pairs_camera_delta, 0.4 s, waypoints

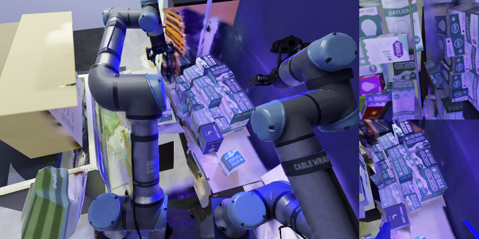R 301 -121 695, -1 4 100, 100 0 1, 88. L -90 -308 1078, 14 68 72, 96 -28 7, 88. Camera 1135, 3 -55 -84

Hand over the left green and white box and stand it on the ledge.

L: position x=-195 y=+39 z=+78 rotation rx=-11.7 ry=-5.8 rz=-5.4
